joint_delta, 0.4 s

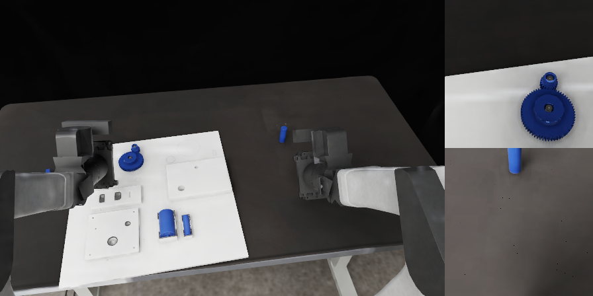R joints 0 87 37 5 0 1, 348 -253 32, 70 0 -71, -2 -100 -1, 10. L joints -7 101 50 15 0 0, 441 197 51, 81 -10 -58, -12 -99 0, 10. Camera -117 0 707, 68 -9 -73, -14 -99 -1

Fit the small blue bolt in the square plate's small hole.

R500500500500500500490 L501513466542497500490
